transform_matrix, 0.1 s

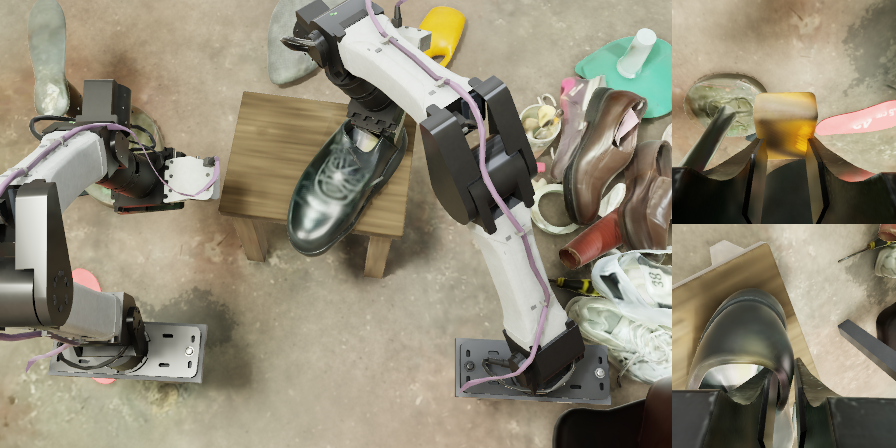R 330 -77 331, 10 -45 -89, -42 -83 37, 13. L 235 280 289, 13 -29 -95, -99 -5 -12, 30. Camera -115 -15 1292, 30 2 -95, 5 -100 0
right matrix: 0.904 -0.416 0.096 0.330 -0.333 -0.829 -0.450 -0.077 0.267 0.375 -0.888 0.331; gripper: 0.013
left matrix: 0.010 -0.992 0.128 0.235 -0.957 -0.047 -0.288 0.280 0.291 -0.119 -0.949 0.289; gripper: 0.030

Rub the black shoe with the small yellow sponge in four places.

right matrix: 0.905 -0.415 0.092 0.329 -0.332 -0.826 -0.456 -0.078 0.265 0.382 -0.885 0.329; gripper: 0.000
left matrix: -0.165 -0.980 0.111 0.222 -0.921 0.113 -0.373 0.220 0.353 -0.164 -0.921 0.323; gripper: 0.018
